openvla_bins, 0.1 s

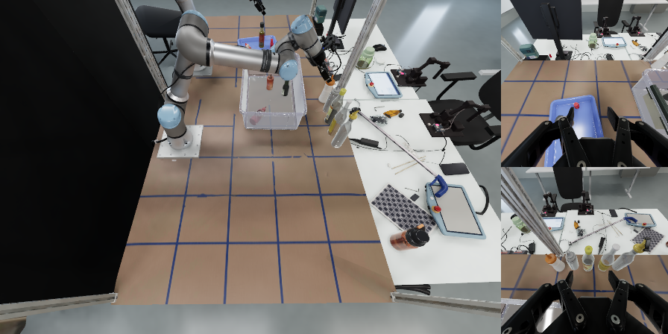R 396 -464 1018, 65 37 67, 1 87 -50, 75. L 98 -1114 1425, 65 37 66, 1 87 -49, 68. Camera 995, -1 -49 -87

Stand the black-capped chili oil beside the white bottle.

128 128 128 128 128 128 219 121 122 144 128 128 128 200
